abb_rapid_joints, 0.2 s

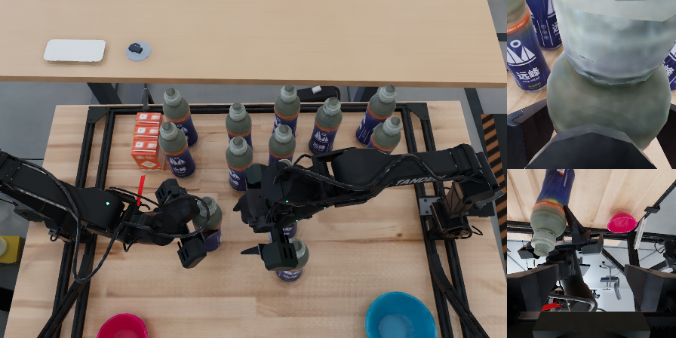R joints 9 106 114 -52 -1 0, -84 31 309, -14 71 -69, -98 -18 1, 79. L joints -18 71 47 -23 -31 -31, -19 117 173, 31 -71 -63, -91 -41 2, 64. Camera -293 4 1018, 42 1 -91, -1 -100 -1
T_ROB_R: MoveAbsJ [9.3,105.5,113.7,-51.9,-1.0,-0.4], vmax, fine, tool0;
T_ROB_R: g_MoveTo 79.1;
T_ROB_L: MoveAbsJ [-17.9,71.4,47.4,-23.2,-31.4,-30.8], vmax, fine, tool0;
T_ROB_L: g_MoveTo 63.6;

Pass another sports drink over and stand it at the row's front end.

T_ROB_R: g_MoveTo 79.6;
T_ROB_L: MoveAbsJ [-19.9,69.2,45.6,-30.6,-43.8,-44.0], vmax, fine, tool0;
T_ROB_L: g_MoveTo 23.0;
